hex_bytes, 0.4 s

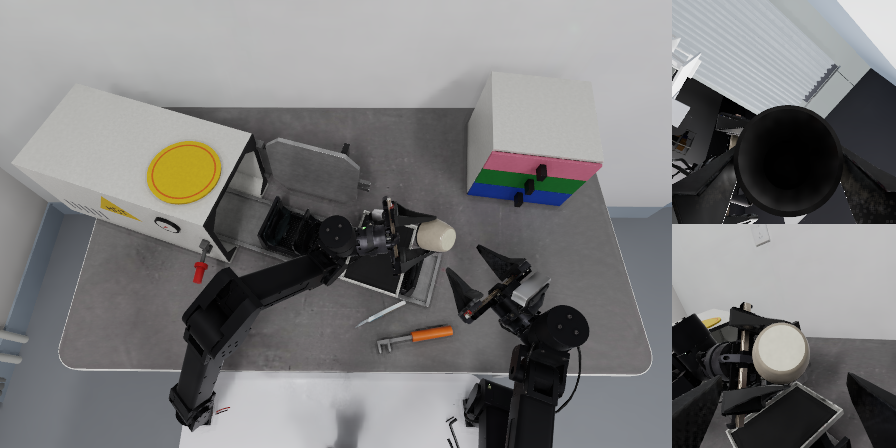R 239 699 249, -61 4 79, 77 26 58, 87. L 182 714 311, 98 -21 2, -18 -77 62, 64. Camera 982, 0 91 42, 100 0 0

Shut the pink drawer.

8197E59417FF7FE80D0047FD8007FF8028058005A4
